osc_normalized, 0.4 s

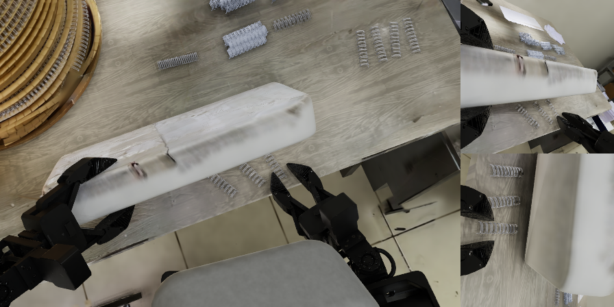R 345 -61 17, 75 47 -46, 53 -85 0, 29. L 302 209 149, 65 -54 -53, -74 -29 -61, 72. Camera 143 4 869, 27 4 -96, 1 -100 -4

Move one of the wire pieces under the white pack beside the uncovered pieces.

[0.046, 0.034, -0.025, -0.007, -0.001, 0.003, 0.84, 0.000, -0.002, 0.001, 0.000, 0.000, 0.000, 0.03]
